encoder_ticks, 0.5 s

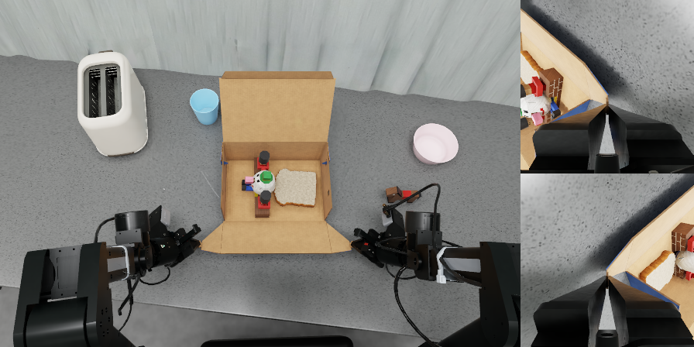R joints -4 100 25 8 -32 28, 266 -180 55, 33 51 -79, 33 72 60, 3. L joints 7 101 27 5 35 -25, 273 188 58, 32 -53 -78, -32 71 -62, 3. Camera 60 52 956, 40 -2 -92, -2 -100 1
1997,3181,2327,2137,1679,2369,3,2124,3198,2358,2099,2448,1767,3

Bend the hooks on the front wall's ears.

2037,3158,2346,2095,1750,2355,0,2081,3174,2371,2066,2378,1781,0
